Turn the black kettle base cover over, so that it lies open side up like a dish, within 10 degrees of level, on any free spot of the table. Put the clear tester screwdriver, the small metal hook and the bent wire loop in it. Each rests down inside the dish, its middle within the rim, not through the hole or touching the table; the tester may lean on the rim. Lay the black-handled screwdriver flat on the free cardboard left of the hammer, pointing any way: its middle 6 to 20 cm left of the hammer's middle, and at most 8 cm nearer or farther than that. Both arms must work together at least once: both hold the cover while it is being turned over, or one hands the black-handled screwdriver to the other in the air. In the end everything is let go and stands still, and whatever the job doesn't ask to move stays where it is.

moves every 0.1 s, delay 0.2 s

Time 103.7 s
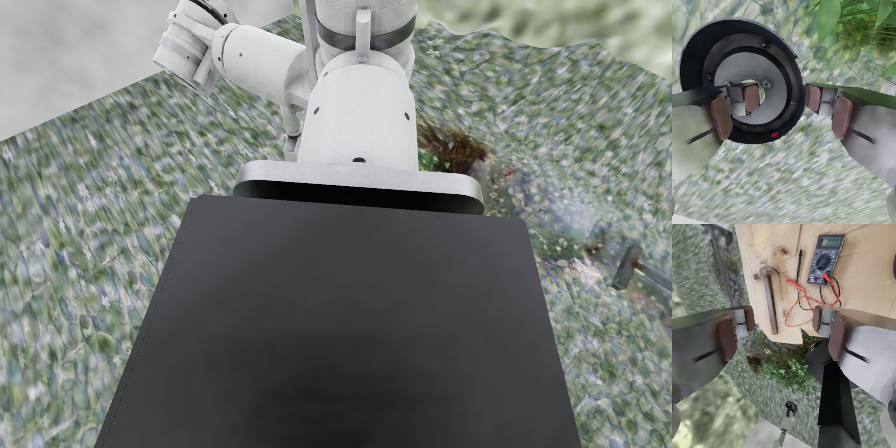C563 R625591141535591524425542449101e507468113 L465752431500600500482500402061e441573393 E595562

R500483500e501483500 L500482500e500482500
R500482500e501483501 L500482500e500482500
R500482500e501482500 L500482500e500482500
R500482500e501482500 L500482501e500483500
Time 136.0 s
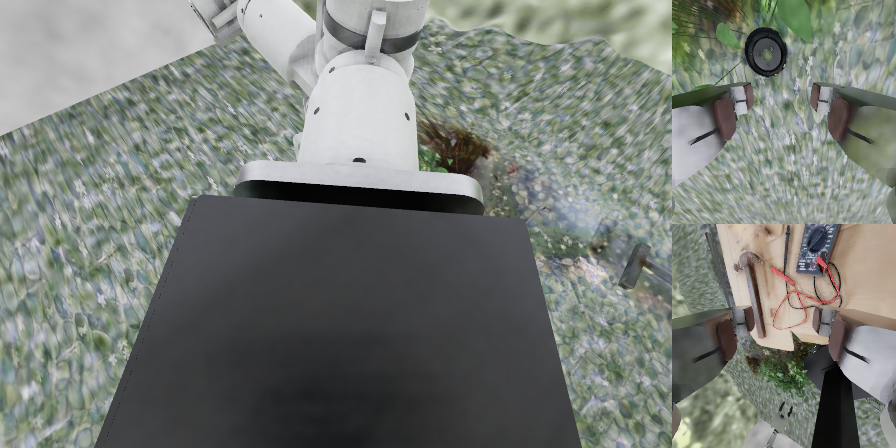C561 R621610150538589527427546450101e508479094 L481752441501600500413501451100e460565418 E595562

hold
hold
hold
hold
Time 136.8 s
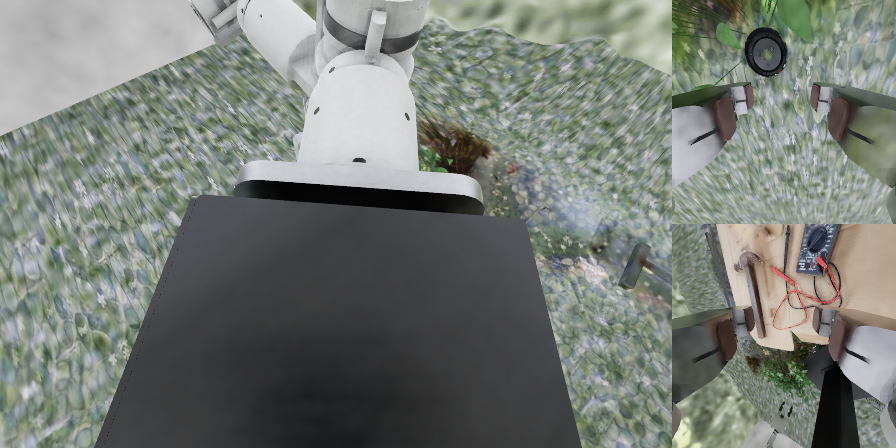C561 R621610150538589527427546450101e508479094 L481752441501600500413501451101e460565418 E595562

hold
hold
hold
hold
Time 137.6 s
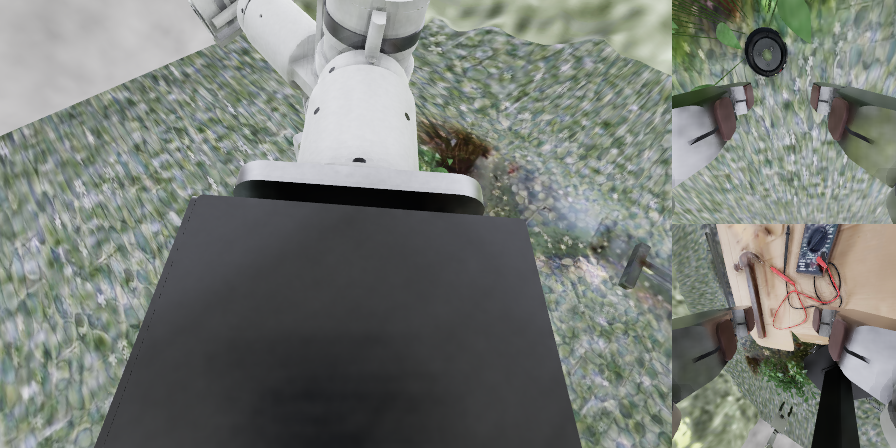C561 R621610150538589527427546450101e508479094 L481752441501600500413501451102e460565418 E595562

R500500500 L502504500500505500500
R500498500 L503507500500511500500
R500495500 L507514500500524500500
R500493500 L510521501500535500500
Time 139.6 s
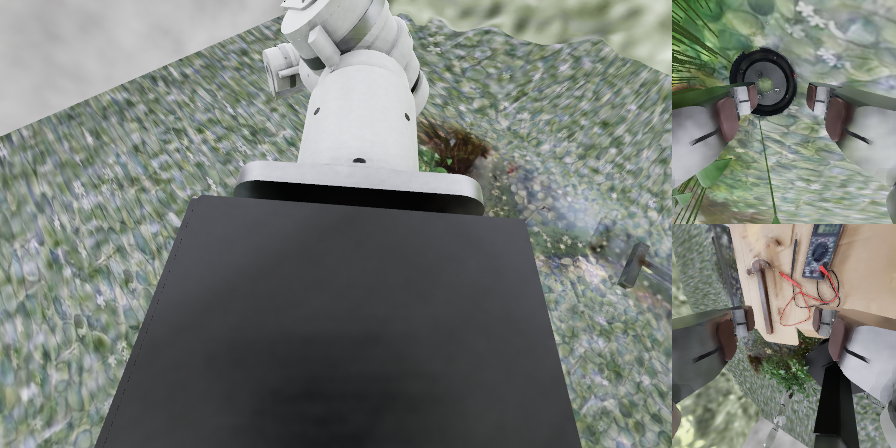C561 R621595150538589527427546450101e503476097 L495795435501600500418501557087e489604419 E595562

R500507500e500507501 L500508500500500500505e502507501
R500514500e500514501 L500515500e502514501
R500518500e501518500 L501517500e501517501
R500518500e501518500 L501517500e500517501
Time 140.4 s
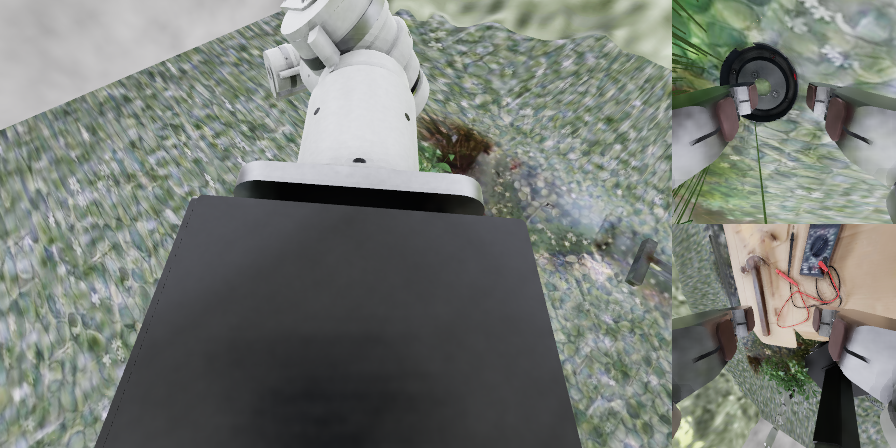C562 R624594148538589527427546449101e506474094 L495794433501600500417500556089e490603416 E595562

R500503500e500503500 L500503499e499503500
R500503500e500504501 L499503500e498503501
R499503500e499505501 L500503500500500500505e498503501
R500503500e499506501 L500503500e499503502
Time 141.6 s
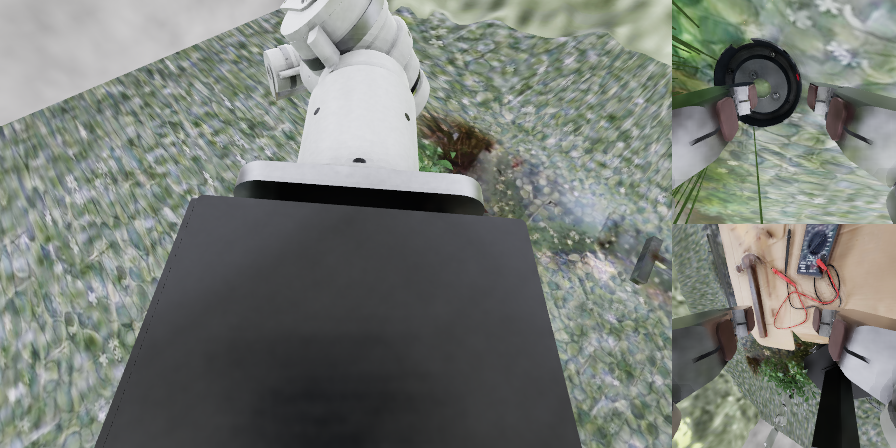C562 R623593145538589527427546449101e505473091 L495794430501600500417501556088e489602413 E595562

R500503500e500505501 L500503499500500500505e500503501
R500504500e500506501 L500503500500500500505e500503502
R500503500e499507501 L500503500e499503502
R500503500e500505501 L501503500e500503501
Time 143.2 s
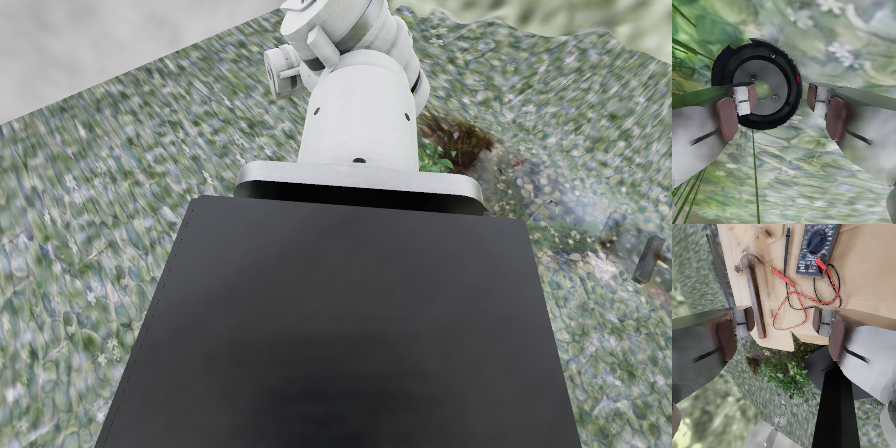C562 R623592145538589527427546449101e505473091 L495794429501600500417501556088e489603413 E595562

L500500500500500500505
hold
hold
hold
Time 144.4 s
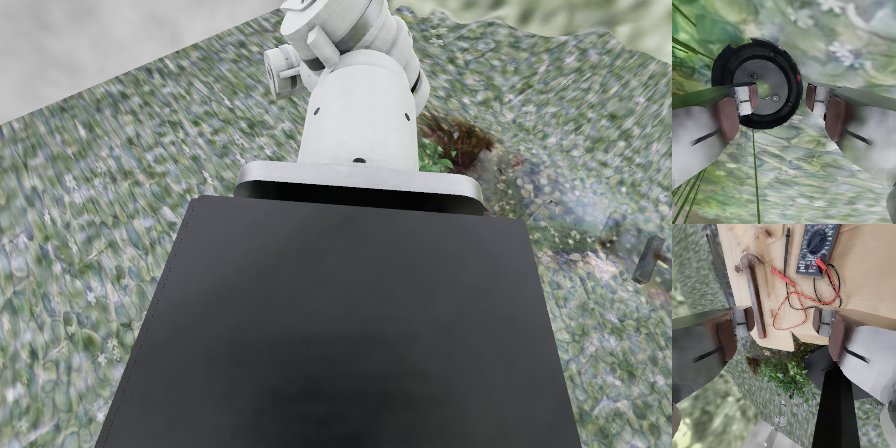C562 R623592145538589527427546449101e505473091 L495794430501600500417501556085e489603413 E595562

hold
hold
hold
hold
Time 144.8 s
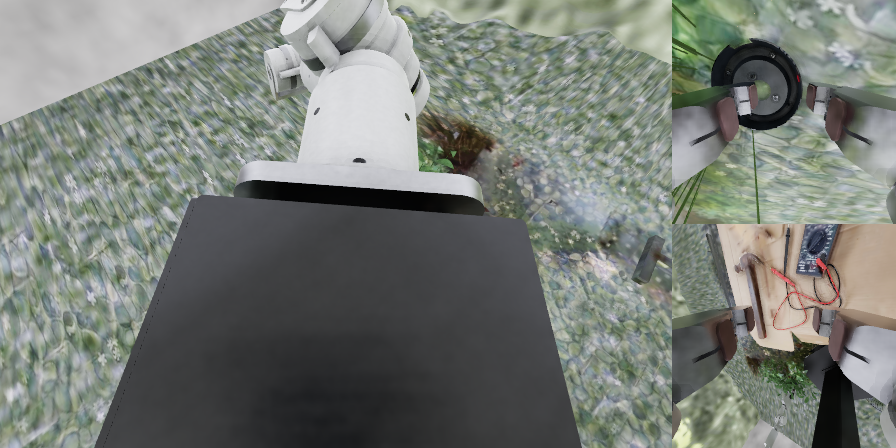C562 R623592145538589527427546449101e505473091 L494794429501600500417501556086e489603413 E595562

L500500500500500500505
hold
hold
hold
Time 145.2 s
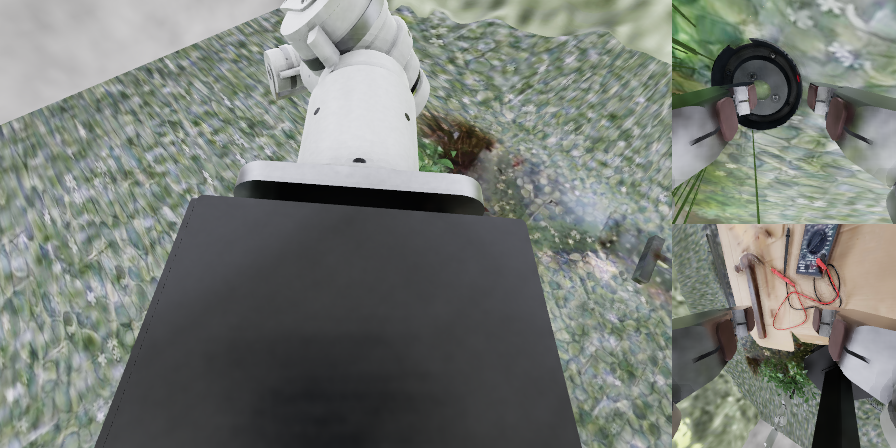C562 R623592145538589527427546449101e505473091 L495794430501600500417501556087e489603413 E595562

hold
L500501500500500500505
hold
hold
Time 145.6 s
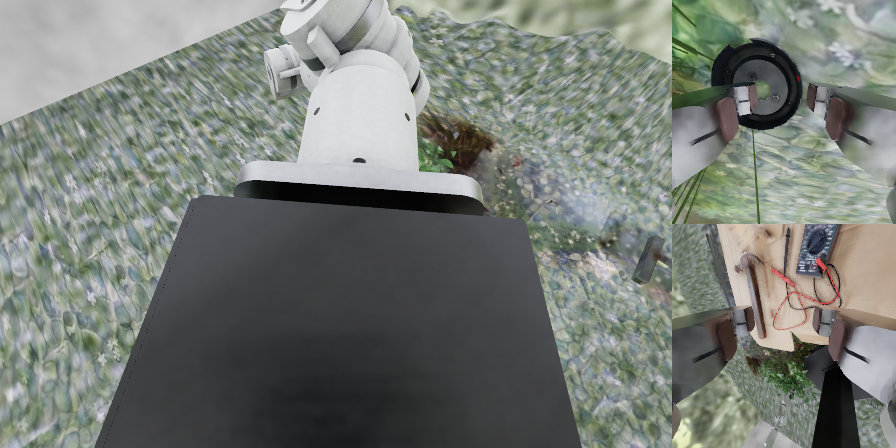C562 R623592145538589527427546449101e505473091 L495794430501600500417501556089e489603413 E595562

hold
hold
L500501500500500500505
L500500500500500500505
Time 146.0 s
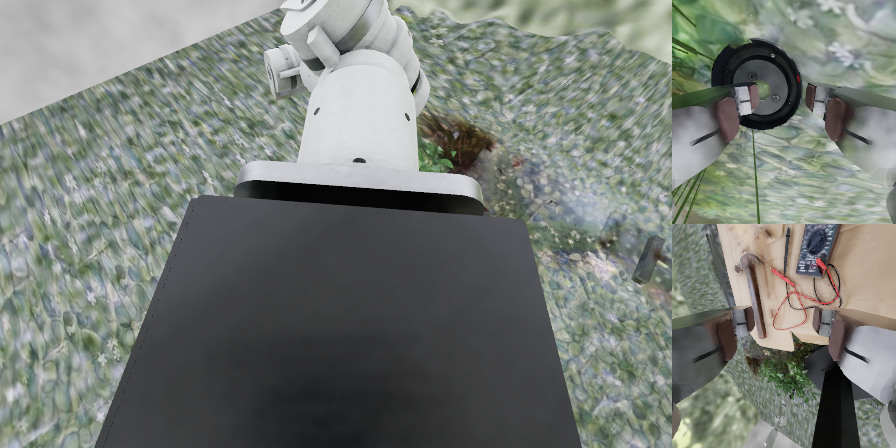C562 R623592145538589527427546449101e505473091 L495794430501600500417501556085e489603413 E595562

hold
hold
hold
L501501500500500500505
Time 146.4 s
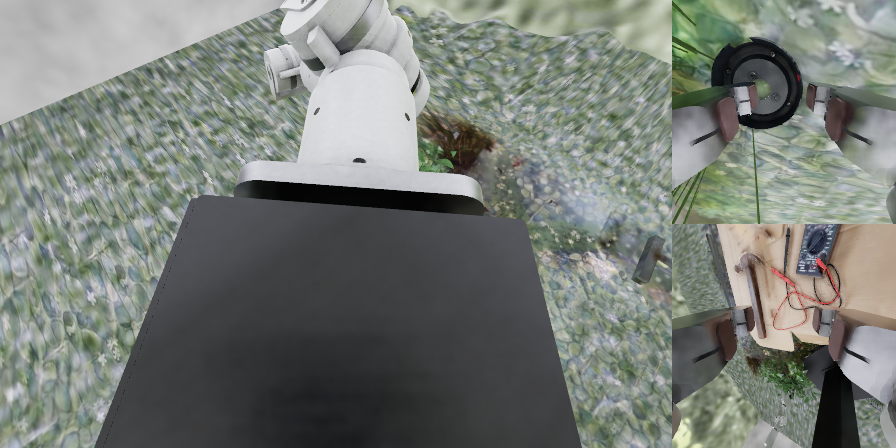C562 R623592145538589527427546449101e505473091 L495794430501600500417501556086e489602413 E595562

hold
hold
hold
hold
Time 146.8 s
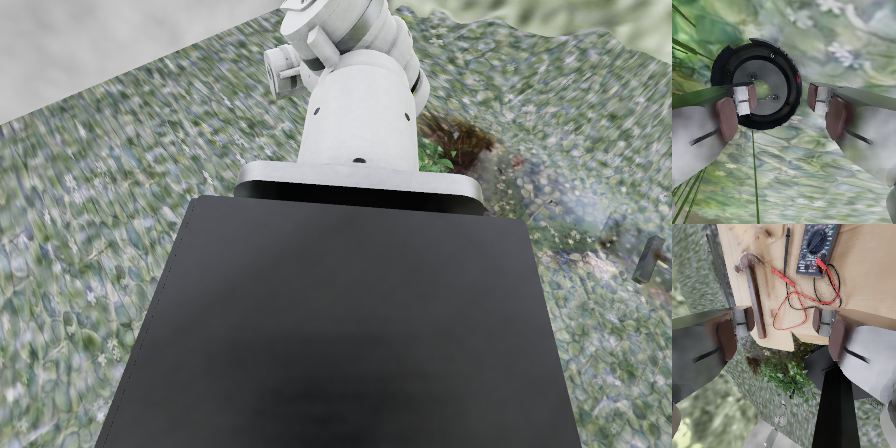C562 R623592145538589527427546449101e505473091 L494794430501600500417501556089e489603413 E595562

hold
L500501500500500500505
hold
hold
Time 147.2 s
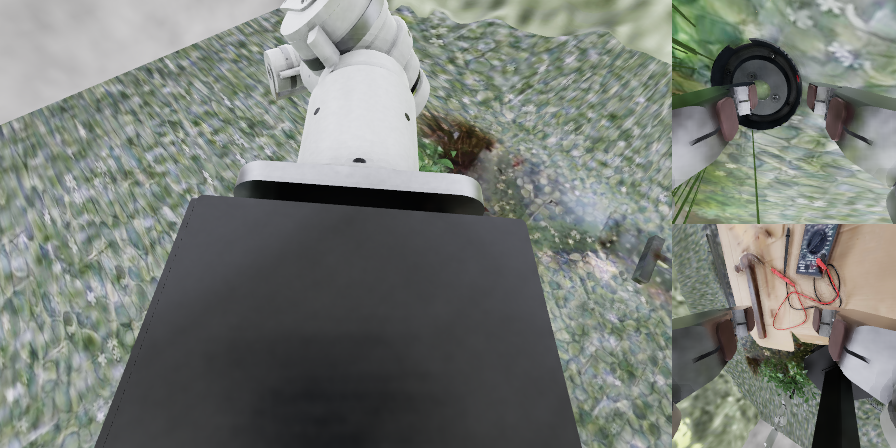C562 R623592145538589527427546449101e505473091 L495794429501600500417501556091e489603413 E595562

hold
hold
L500500500500500500505
L500500500500500500505
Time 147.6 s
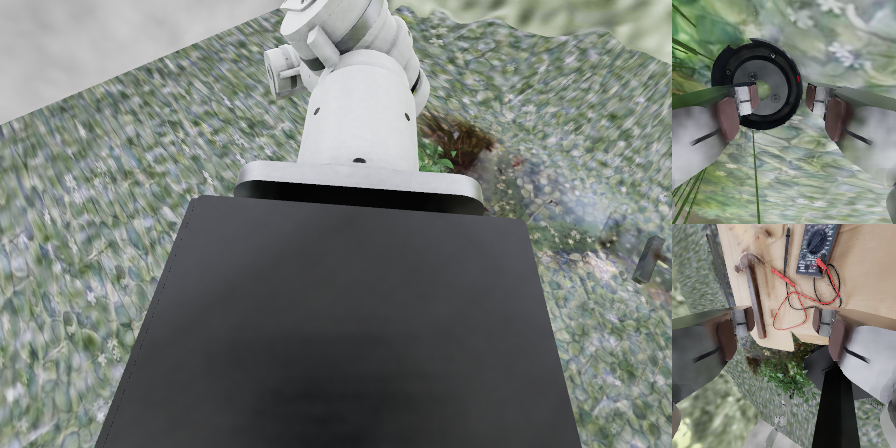C562 R623592145538589527427546449101e505473091 L495794429501600500417501556085e489603413 E595562

hold
hold
hold
hold
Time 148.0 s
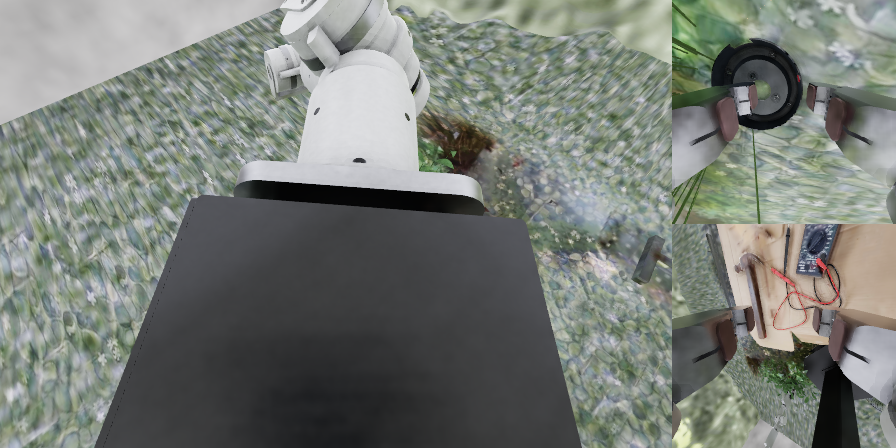C562 R623592145538589527427546449101e505473091 L495794430501600500417501556086e489603413 E595562

L500501500500500500505
hold
hold
hold
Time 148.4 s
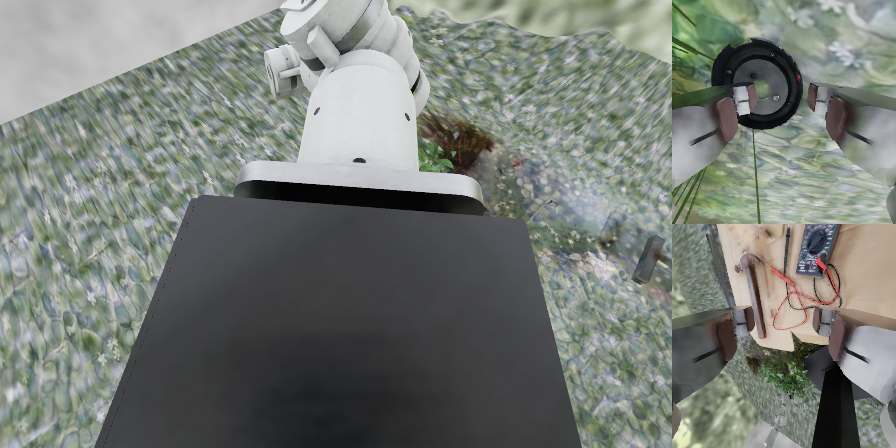C562 R623592145538589527427546449101e505473091 L495794430501600500417501556089e489603413 E595562

L500502500
L499502501500500500505
L500502501
L500503501
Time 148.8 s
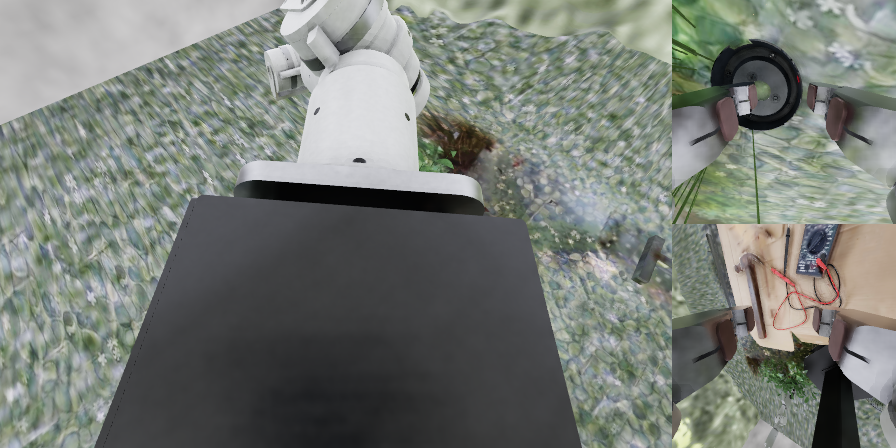C562 R623592145538589527427546449101e505473091 L494794429501600500418501557090e490603413 E595562

L500503501
L500503501
L500503501500500500506
L500503501
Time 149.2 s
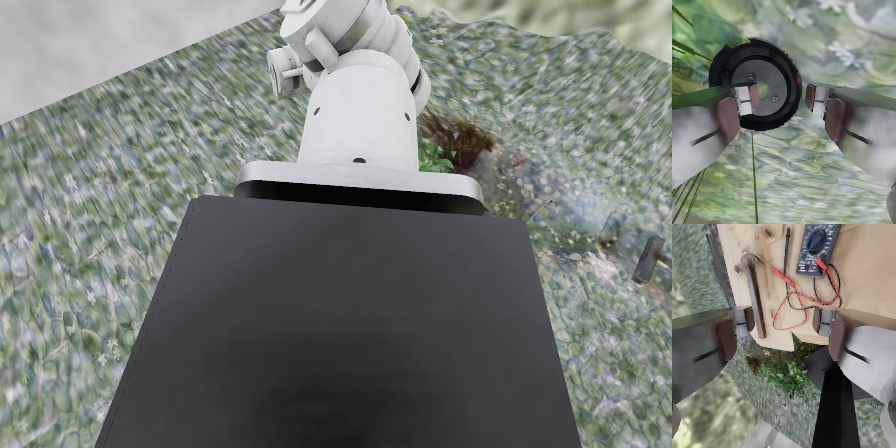C562 R623592145538589527427546449101e505473091 L494795430501600500418501557086e491604413 E595562

L500503501
L500503501
L500503501
L500503501500500501505
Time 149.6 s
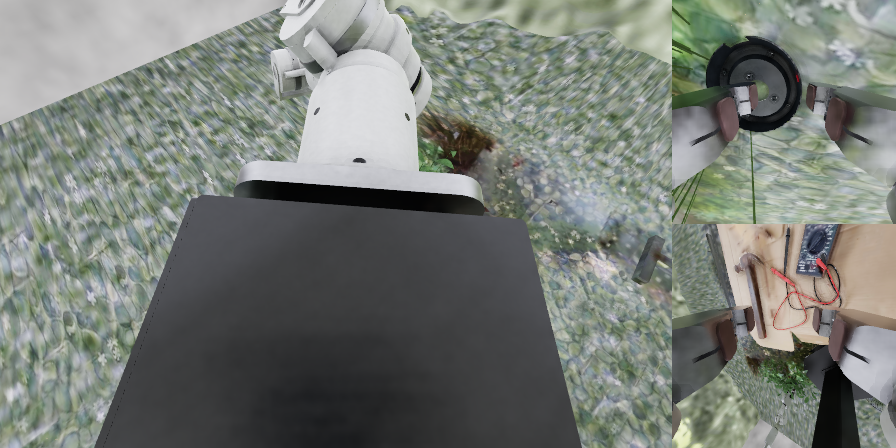C562 R623592145538589527427546449101e505473091 L494796430501600500418501557086e493605413 E595562

L500503501500500501505
L501503501
L500503501
L500503501
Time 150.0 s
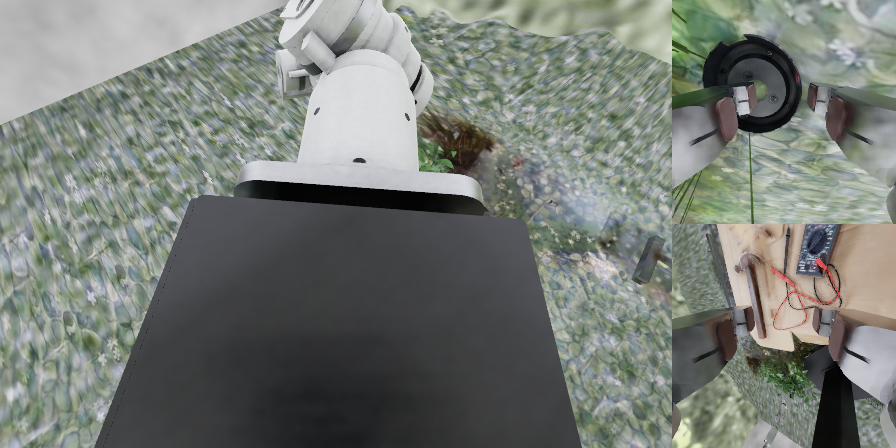C562 R623592145538589527427546449101e505473091 L494797430500600500418500557089e495606412 E595562

L500503501
L500503500
L500503500
L500503500
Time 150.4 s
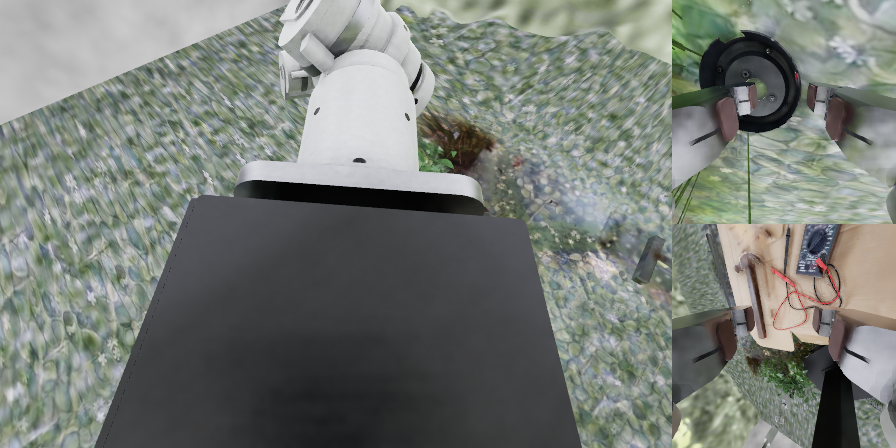C562 R623592145538589527427546449101e505473091 L494798432500600500418500557091e497607412 E595562

L501503500
L500503500
L500502500500500500505
L500502500
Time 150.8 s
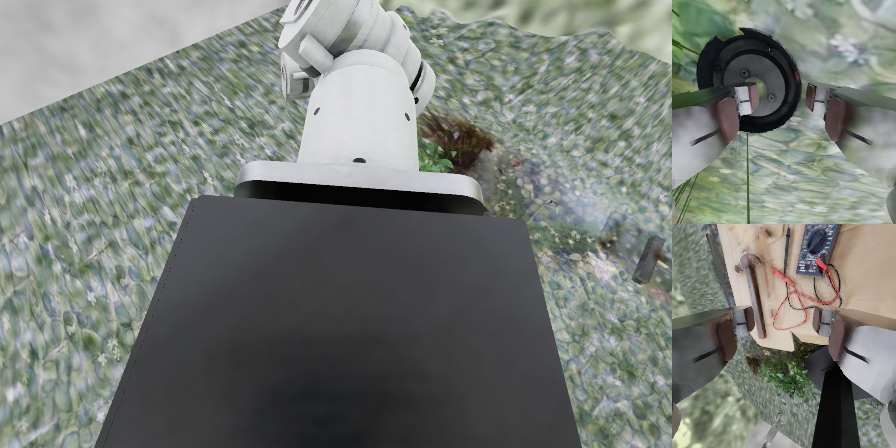C562 R623592145538589527427546449101e505473091 L494798432500600500417500556087e498608411 E595562

L500503500
L500503500
L501503500
L500503500
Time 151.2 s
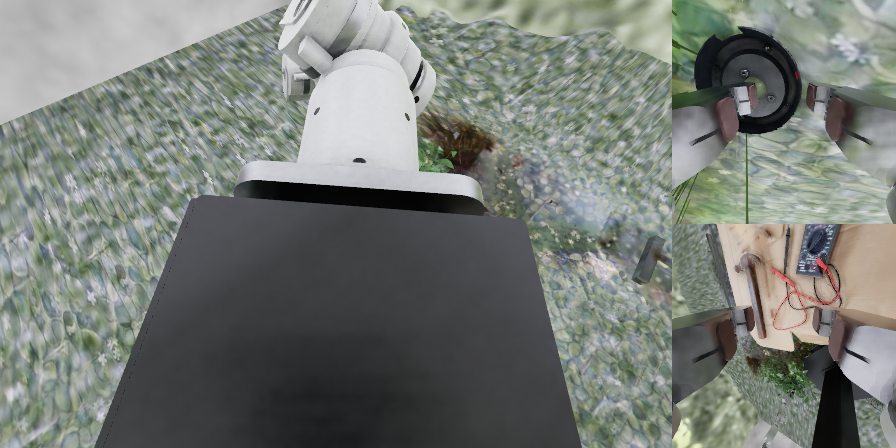C562 R623592145538589527427546449101e505473091 L494799432500600500417500556085e498609411 E595562

L500503500
L500503500
L500502500
L501502500
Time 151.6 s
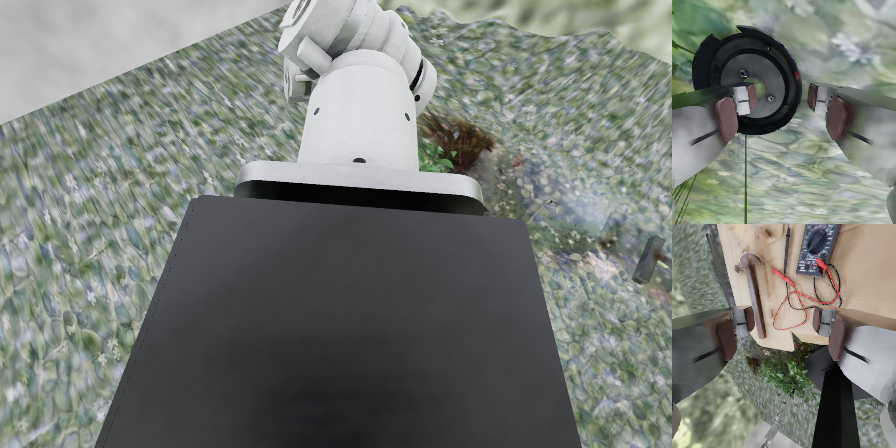C562 R623592145538589527427546449101e505473091 L494800432500600500417500556090e499610410 E595562

L501503500
L500503500500500500505
L500503500
L500503500
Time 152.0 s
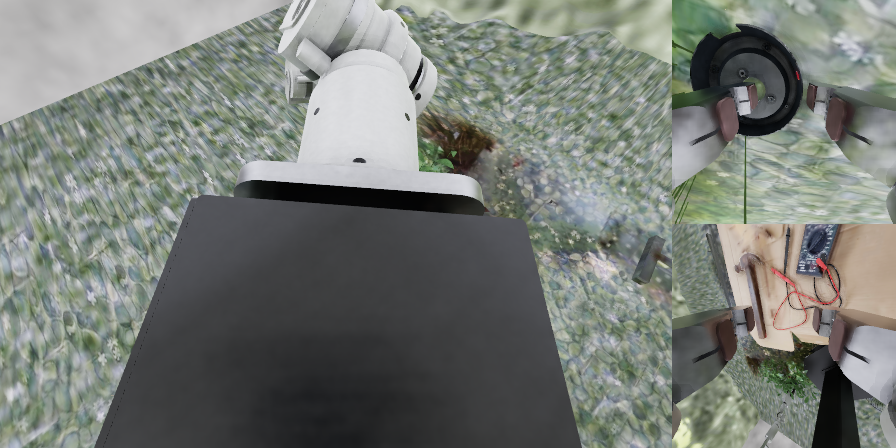C562 R623592145538589527427546449101e505473091 L494801432500600500418500557091e500611410 E595562

L500503500
L500503500
L501503500500500500505
L501503500
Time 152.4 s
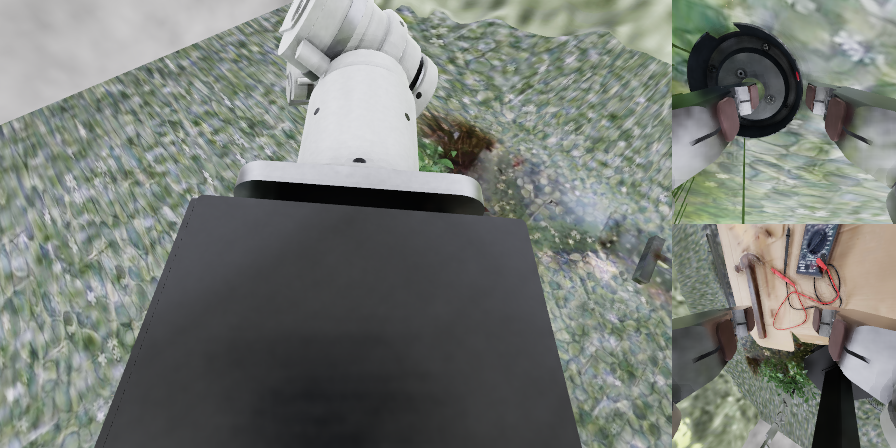C562 R623592145538589527427546449101e505473091 L494802432500600500417500556087e501612409 E595562

L500503500
L500503500e495504497
L500503500e495504497
L500503500
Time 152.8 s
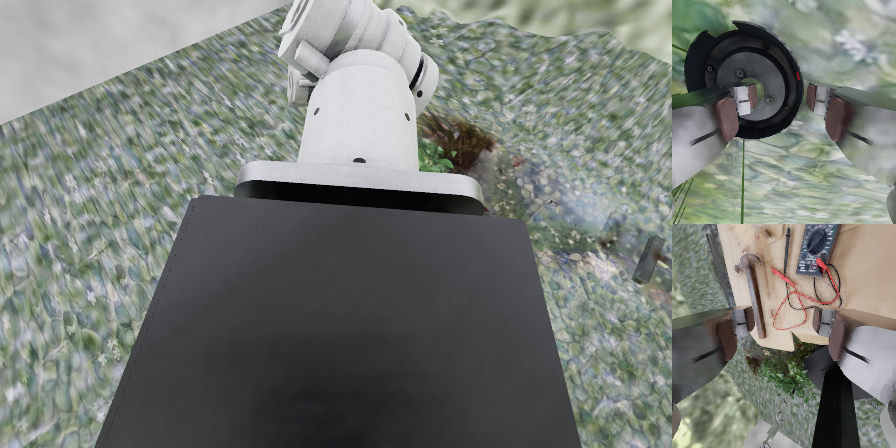C562 R623592145538589527427546449101e505473091 L495803431500600500418500557086e501613408 E595562

L500503500
L500503500
L500500500500500500500
L500500500500500500500
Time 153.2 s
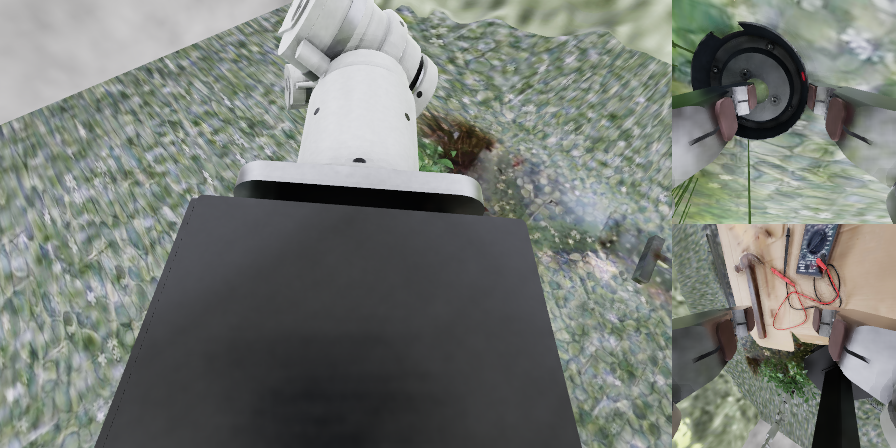C562 R623592145538589527427546449101e505473091 L496803431500600500418500557088e499613408 E595562

L499502500
hold
hold
hold
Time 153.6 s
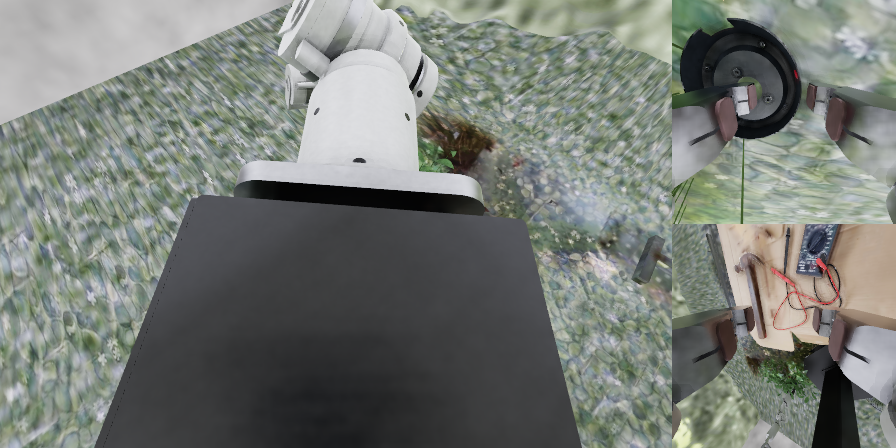C562 R623592145538589527427546449101e505473091 L495803432500600500418500557088e500613408 E595562

hold
L501500499
L501500498
L501500498
L500501499
L500502499
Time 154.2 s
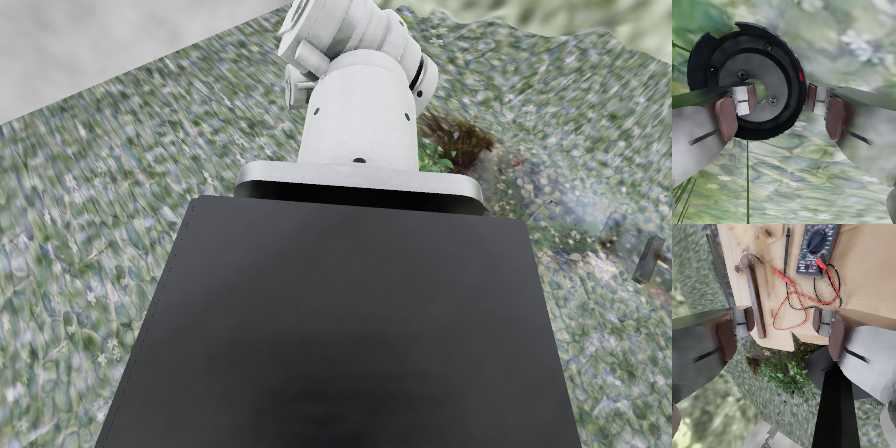C562 R623592145538589527427546449101e505473091 L496803430500600500418500557088e500613408 E595562

L500503499
L500503500
hold
hold
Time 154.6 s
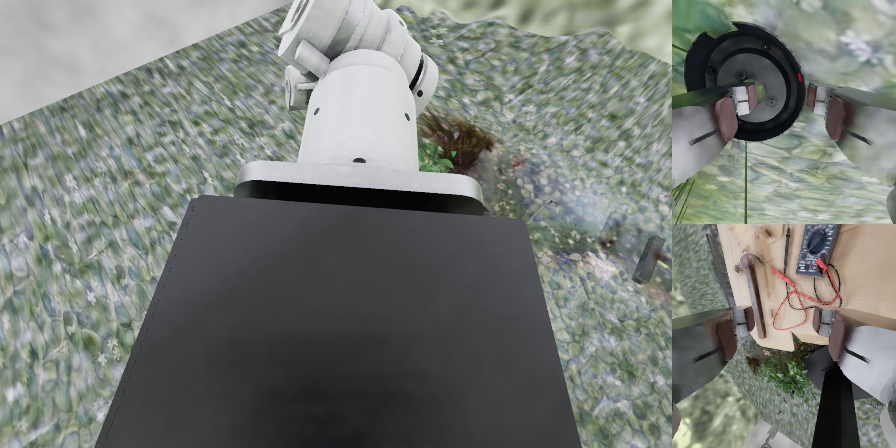C562 R623592145538589527427546449101e505473091 L495804431500600500417500556088e500614407 E595562

hold
hold
hold
L500501500
L500502500
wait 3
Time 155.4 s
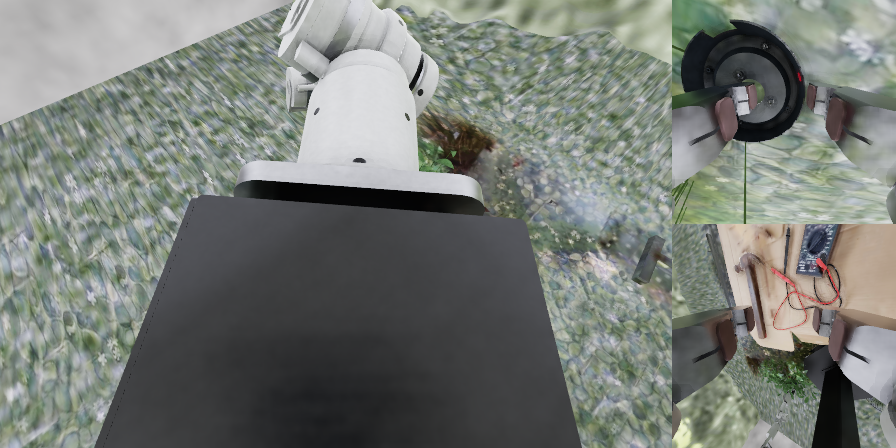C562 R623592145538589527427546449101e505473091 L495804431500600500418500557088e500615407 E595562

hold
hold
L500502500
hold
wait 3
